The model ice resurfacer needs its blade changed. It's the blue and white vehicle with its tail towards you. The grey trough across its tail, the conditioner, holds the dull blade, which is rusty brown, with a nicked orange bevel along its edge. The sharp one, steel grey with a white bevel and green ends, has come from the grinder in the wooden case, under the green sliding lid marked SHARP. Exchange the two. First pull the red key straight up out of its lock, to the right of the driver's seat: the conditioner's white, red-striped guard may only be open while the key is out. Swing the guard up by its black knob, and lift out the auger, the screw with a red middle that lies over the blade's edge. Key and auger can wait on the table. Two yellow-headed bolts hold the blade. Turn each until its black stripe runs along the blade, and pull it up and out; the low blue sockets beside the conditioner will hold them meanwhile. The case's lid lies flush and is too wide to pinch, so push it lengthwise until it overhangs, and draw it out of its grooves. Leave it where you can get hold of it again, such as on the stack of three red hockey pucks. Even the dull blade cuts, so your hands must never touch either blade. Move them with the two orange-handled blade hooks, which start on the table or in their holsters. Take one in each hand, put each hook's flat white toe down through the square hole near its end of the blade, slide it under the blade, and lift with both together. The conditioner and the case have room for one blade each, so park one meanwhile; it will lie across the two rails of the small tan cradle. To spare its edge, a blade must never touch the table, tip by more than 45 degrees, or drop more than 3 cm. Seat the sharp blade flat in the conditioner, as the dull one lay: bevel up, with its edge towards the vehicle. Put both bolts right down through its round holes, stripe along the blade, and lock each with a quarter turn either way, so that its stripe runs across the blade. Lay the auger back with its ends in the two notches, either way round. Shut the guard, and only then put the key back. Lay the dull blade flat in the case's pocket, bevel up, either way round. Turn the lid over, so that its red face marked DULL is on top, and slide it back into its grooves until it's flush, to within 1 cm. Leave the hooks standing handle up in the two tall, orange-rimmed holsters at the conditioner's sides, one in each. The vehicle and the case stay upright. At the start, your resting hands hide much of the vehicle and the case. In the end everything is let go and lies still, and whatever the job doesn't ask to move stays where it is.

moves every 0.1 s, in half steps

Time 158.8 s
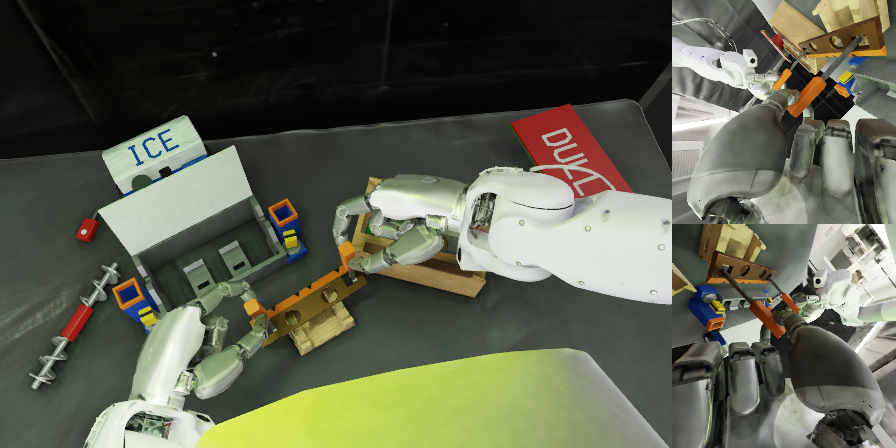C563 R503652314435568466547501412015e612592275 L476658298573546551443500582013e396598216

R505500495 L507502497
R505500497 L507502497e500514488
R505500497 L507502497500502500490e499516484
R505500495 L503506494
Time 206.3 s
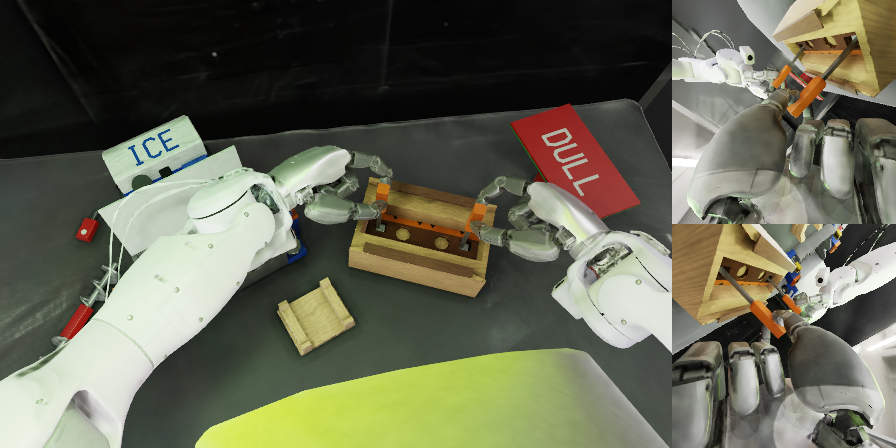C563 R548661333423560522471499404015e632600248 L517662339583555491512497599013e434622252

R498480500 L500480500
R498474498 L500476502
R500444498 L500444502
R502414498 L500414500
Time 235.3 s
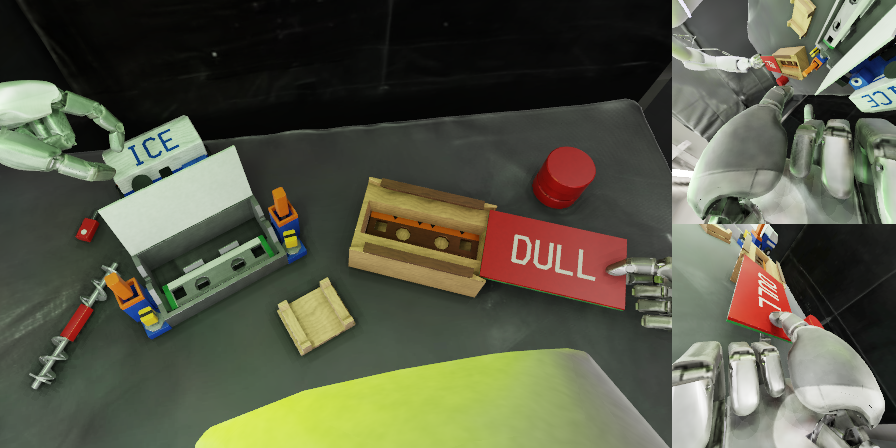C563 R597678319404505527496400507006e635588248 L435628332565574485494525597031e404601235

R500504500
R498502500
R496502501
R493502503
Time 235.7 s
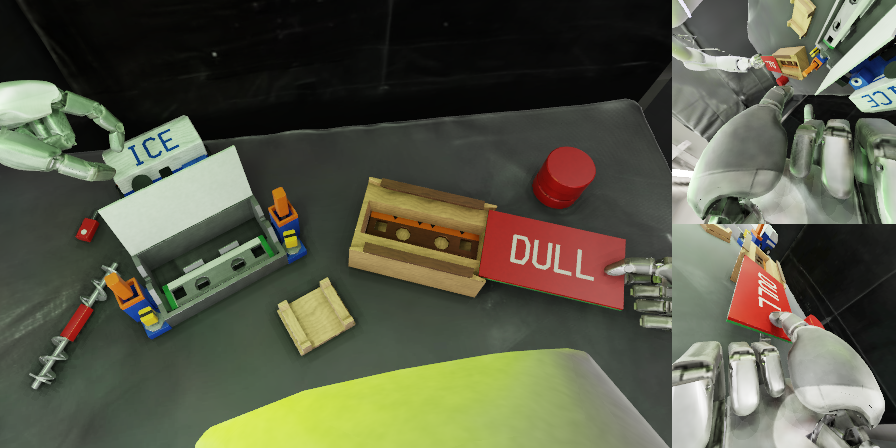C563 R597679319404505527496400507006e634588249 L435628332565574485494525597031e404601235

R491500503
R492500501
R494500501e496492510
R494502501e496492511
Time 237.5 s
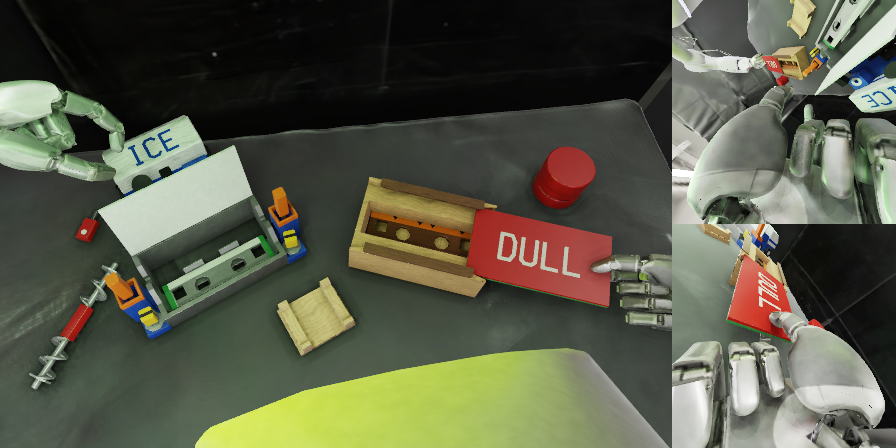C563 R592679321404506527496400507006e633587251 L435628332565574485494525597032e404601235

R475502506
R472500508
R472500508
R472500508
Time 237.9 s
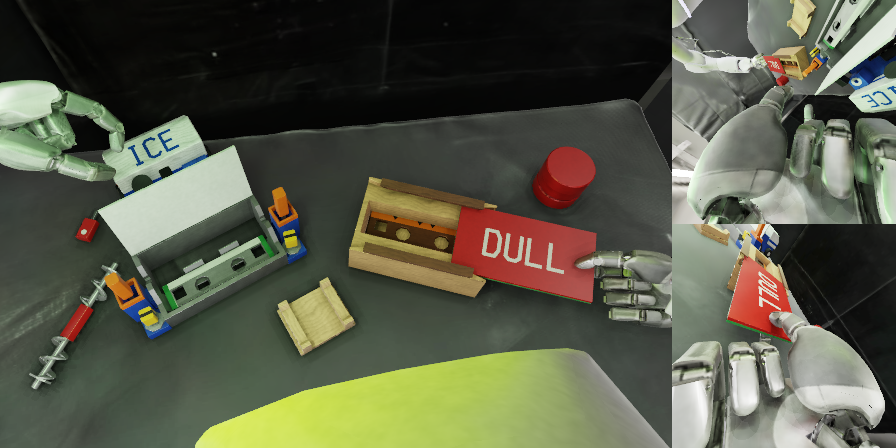C563 R586679322404506527496400507006e632587253 L435628332565574485494525597032e404601235

R473500506
R473500506
R483500505
R483500505
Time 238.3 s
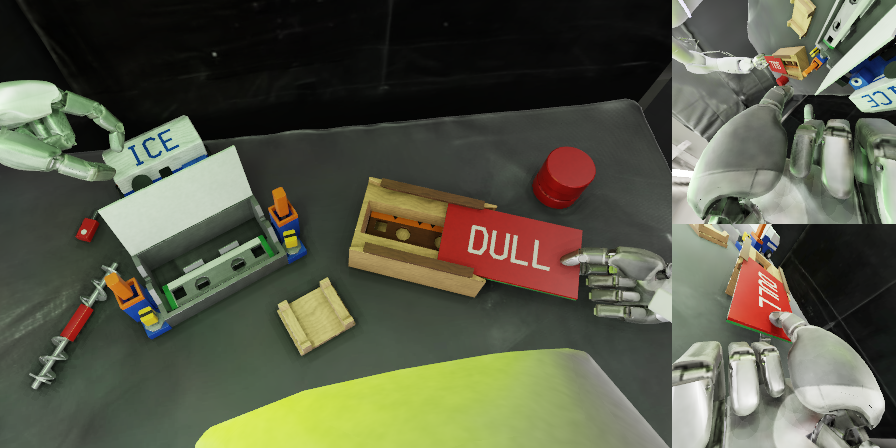C563 R581679323404506527496400507006e631587254 L435628332565574485494525597032e404601235

R477500506
R473500506
R472500508
R470500507
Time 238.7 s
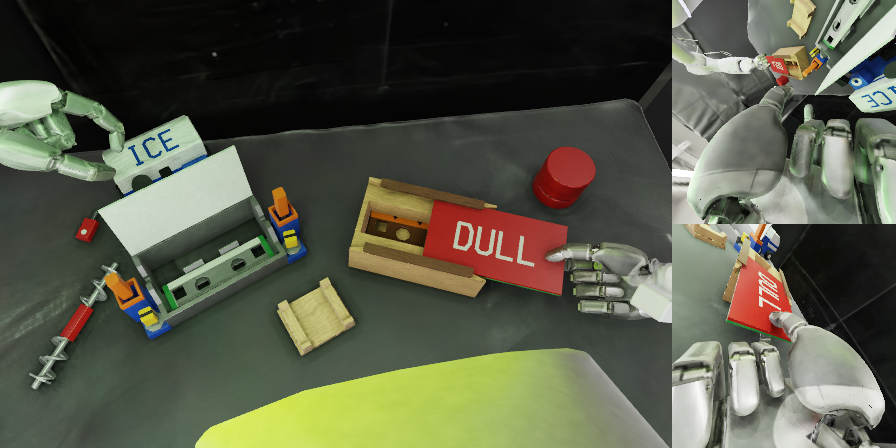C563 R576679325404506527496400507006e630588256 L435628332565574485494525597032e404601235

R473500506
R477500504
R483500503
R483502503502500502497
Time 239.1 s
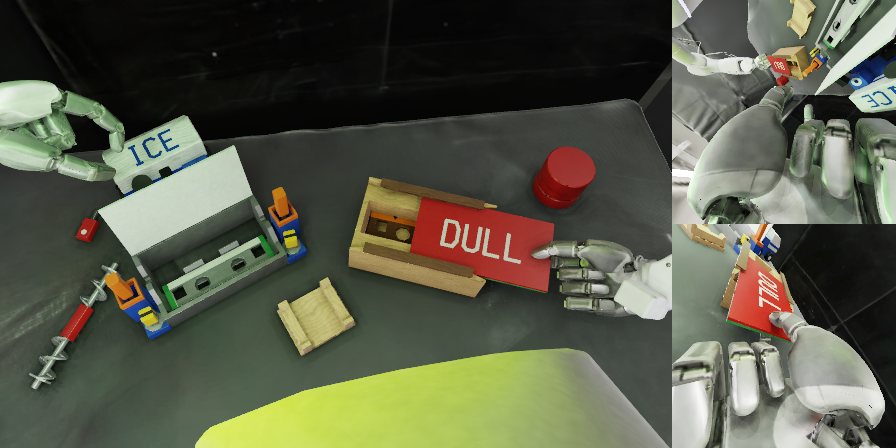C563 R571679326404505527496400507006e629588258 L435628332565574485494525597032e404601235

R481502505
R483500503
R485500504
R485500504
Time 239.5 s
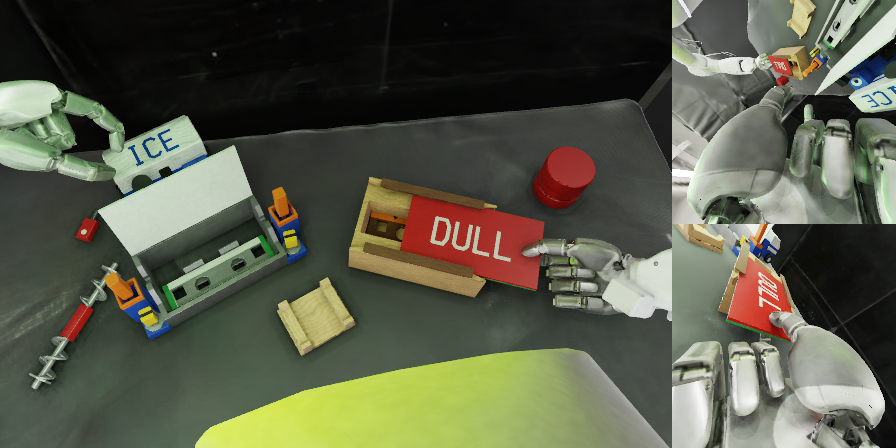C563 R568679327404505527497400506006e627588260 L435628332565574485494525597032e404601235

R487500504
R488500502
R489500502
R489500502
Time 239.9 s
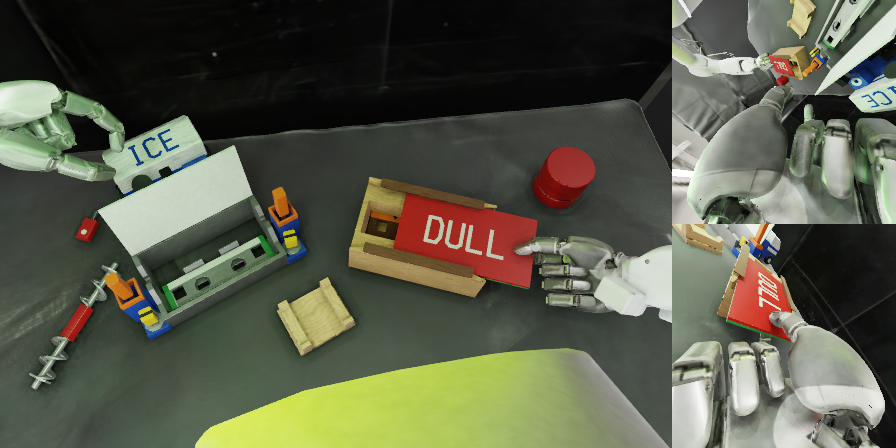C563 R566679328404504527497400506006e627588261 L435628332565574485494525597032e404601235

R492500501
R492500501
R492500501
R492500501
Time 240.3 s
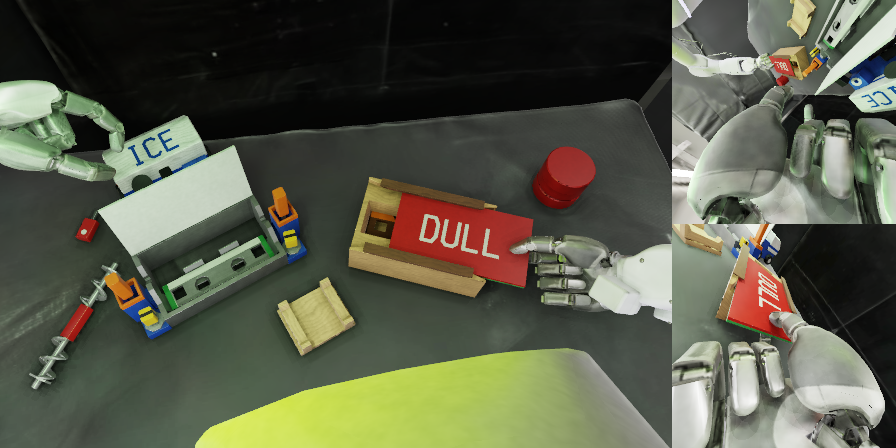C563 R564679328404505527497400506006e626589262 L435628332565574485494525597032e404601235

R494500501
R494500501
R491500503
R491500503
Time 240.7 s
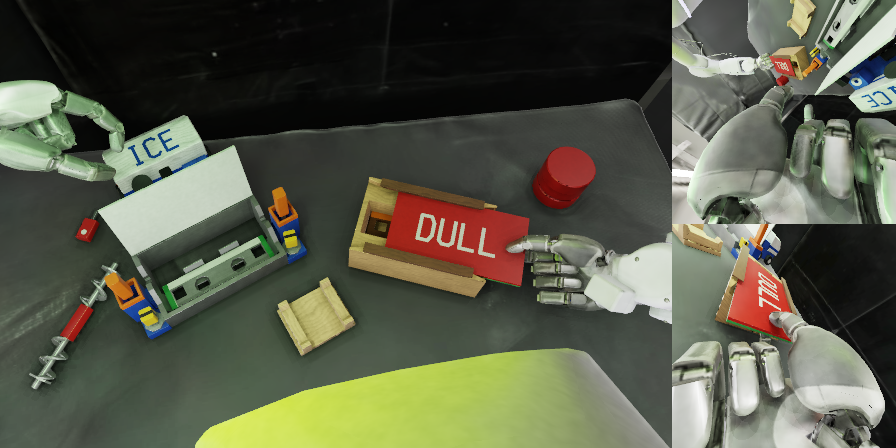C563 R563679328404505527497400506006e626589262 L435628332565574485494525597032e404601235

R494500501
R494500501
R494500501
R494500501
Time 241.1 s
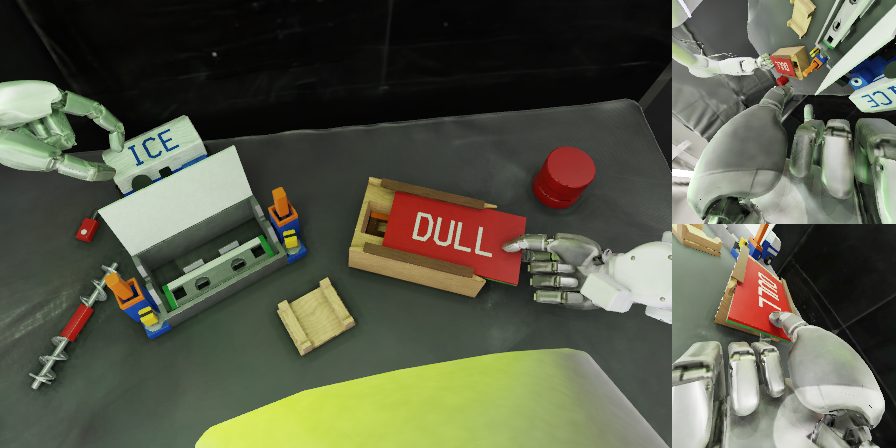C563 R562679329404505527497400506006e625589263 L435628332565574485494525597032e404601235

R496500499
hold
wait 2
R498500500500500502524
R498500500500500502524
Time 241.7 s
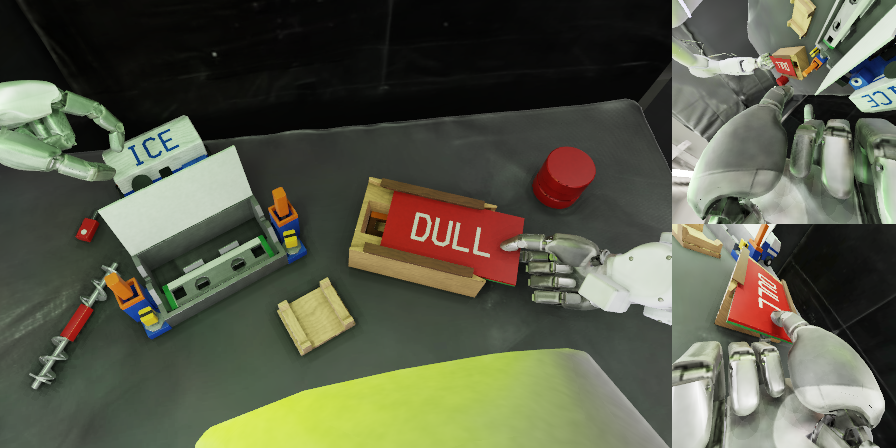C563 R561679328404504527498400506017e625589263 L435628332565574485494525597032e404601235

R500500500500500500515
hold
hold
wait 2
R512502498
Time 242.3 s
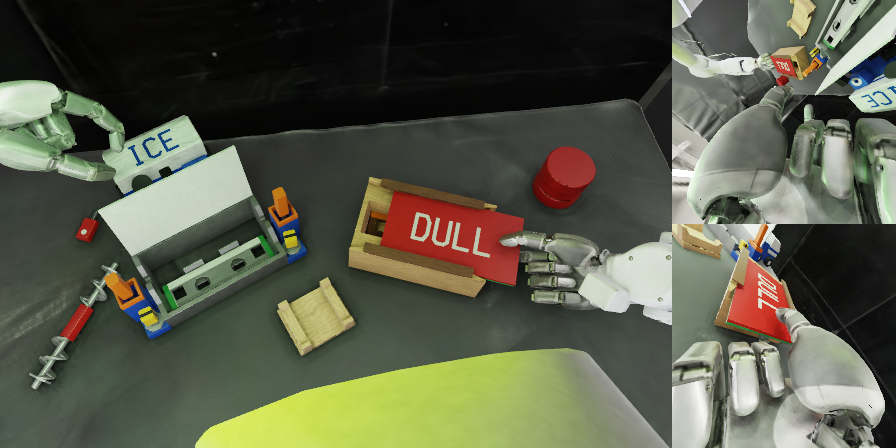C563 R561679329404504527498400506025e625589263 L435628332565574485494525597032e404601235

R523502494
R530500493
R530500493
R527500494
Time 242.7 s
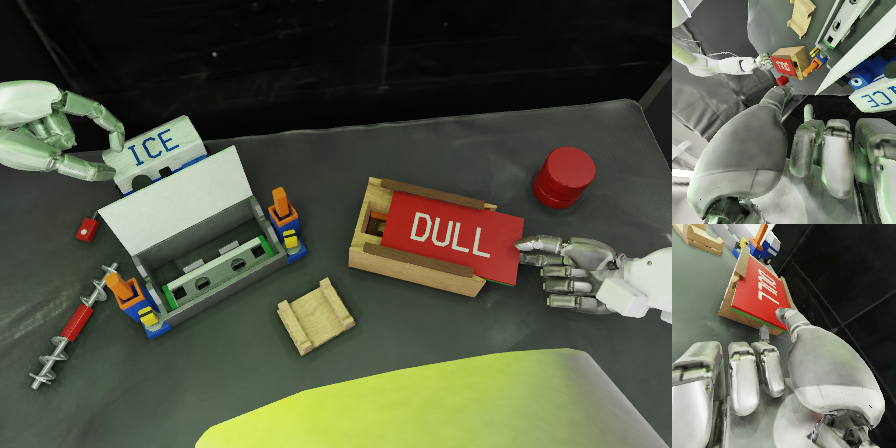C563 R567679327404504527498400506025e627588260 L435628332565574485494525597032e404601235

R527500494
R519500495
R511478498
R506456499
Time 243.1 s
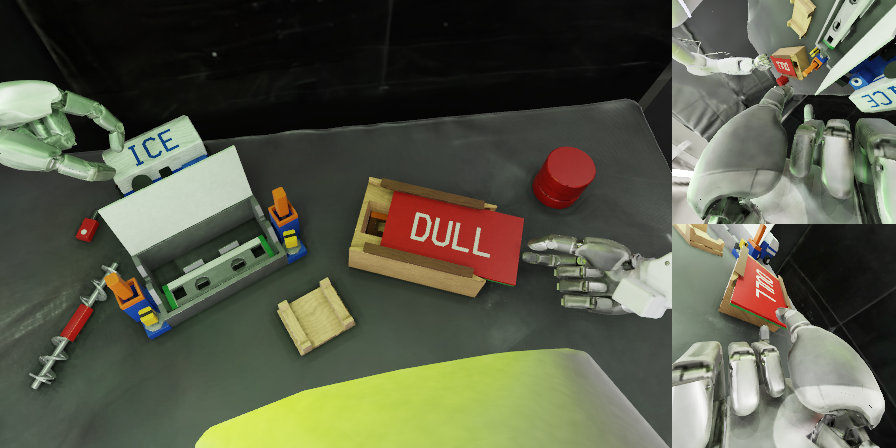C563 R570676326404504527498400506025e629587258 L435628332565574485494525597032e404601235

R496470501
R485492504
R477500506
R472500508
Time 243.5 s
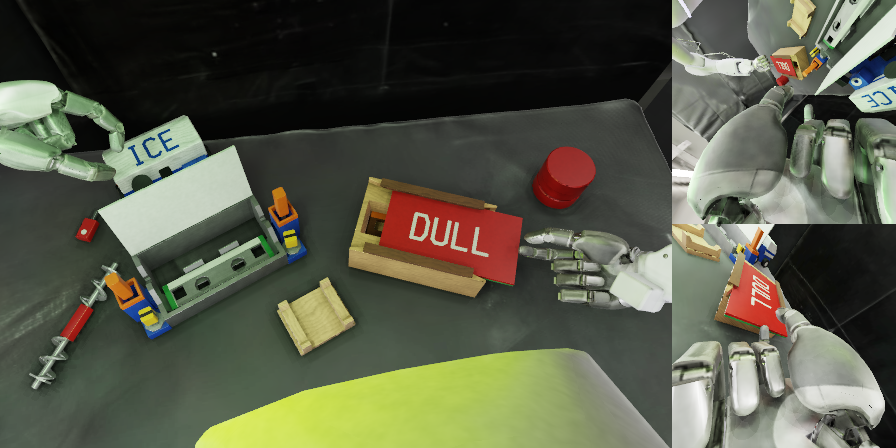C563 R568673327404504527498400506025e630586257 L435628332565574485494525597032e404601235

R471500505
R481500503
R481500503
R475500506
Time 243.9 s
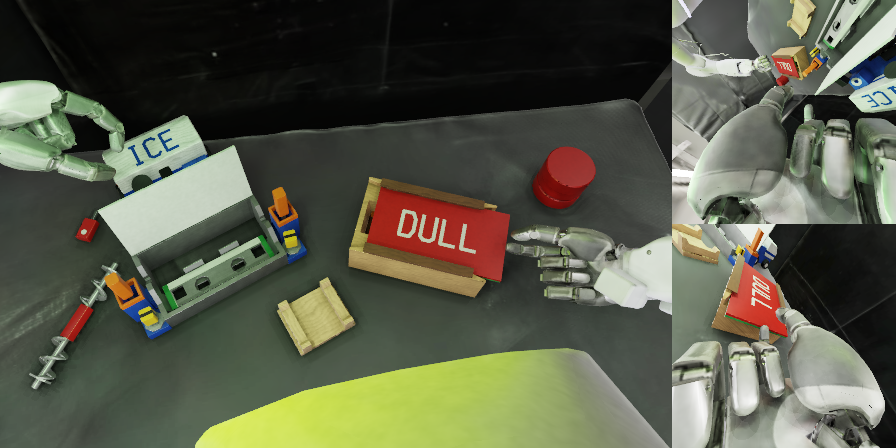C563 R563673329404504527498400506025e628586259 L435628332565574485494525597032e404601235

R471500505
R479500503
R488500502
R489500502
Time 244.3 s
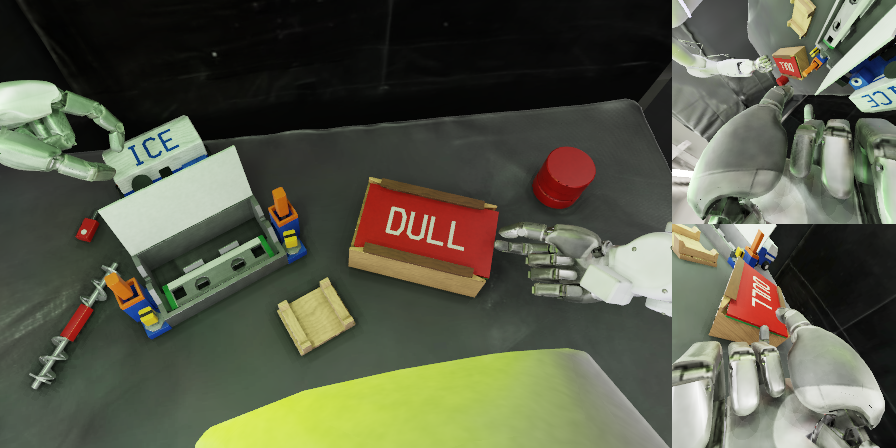C563 R559673329404504527498400506025e627586261 L435628332565574485494525597032e404601235

R502498498
R517496495
R524474492
R524454492
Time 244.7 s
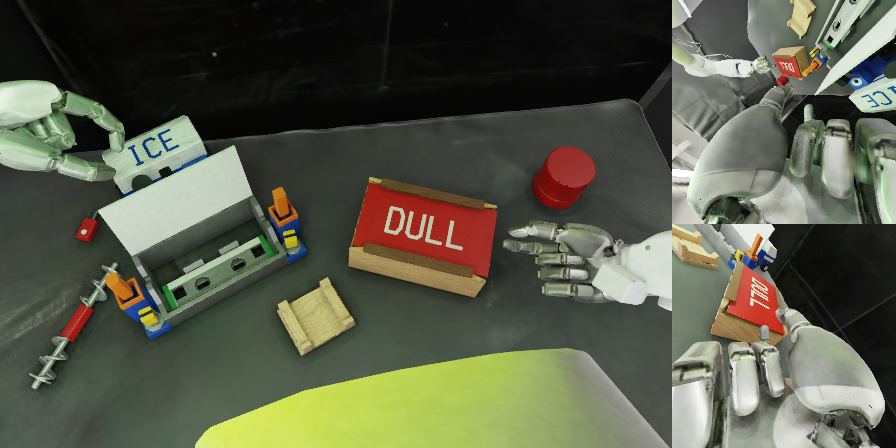C563 R563669328404504527498400506025e629585257 L435628332565574485494525597032e404601235

R527450494
R528450492
R515472496
R502492500
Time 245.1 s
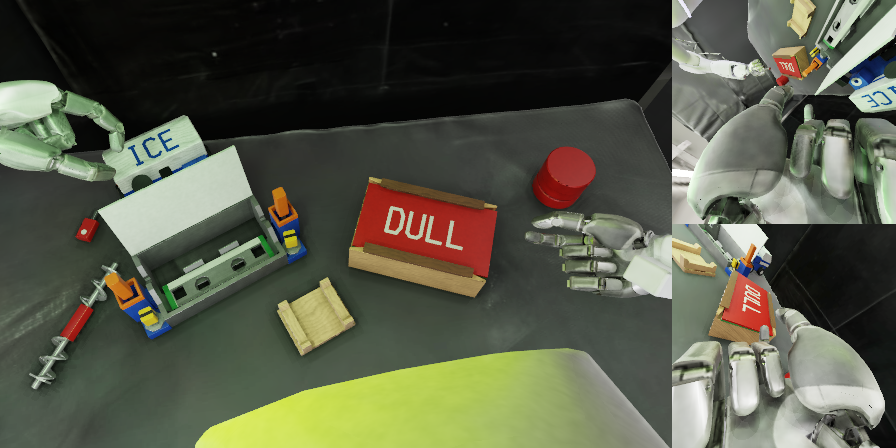C563 R567662327404504527498400506025e634583250 L435628332565574485494525597032e404601235

hold
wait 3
L504504501502502502500e502500502
L519512507503504505500e505498509
L540524517505508509500e511496520
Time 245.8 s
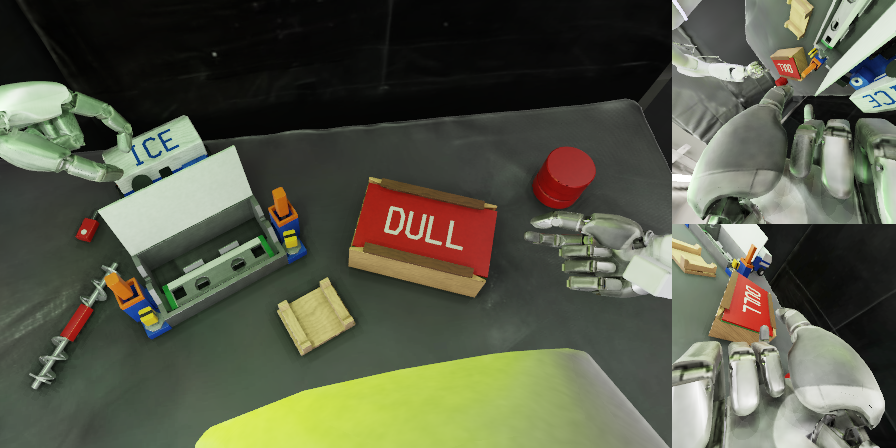C563 R567661327404504527498400506025e634582250 L437629333564576485495524597032e405600236

L559532522506514513500e517496529
L575540523509520518500e524494537
L587548523512524522500e528490541
L598552523516530527500e533486546
